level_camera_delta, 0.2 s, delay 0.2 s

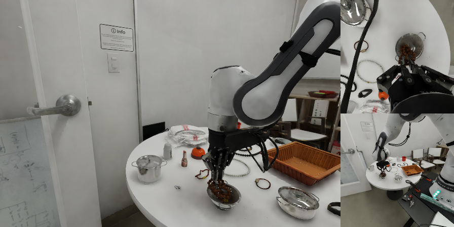R 155 333 491, 0 100 1, -87 1 -49, 16. Camera 403, 0 25 97, 100 -1 0

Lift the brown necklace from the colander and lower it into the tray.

R500498498499500500484
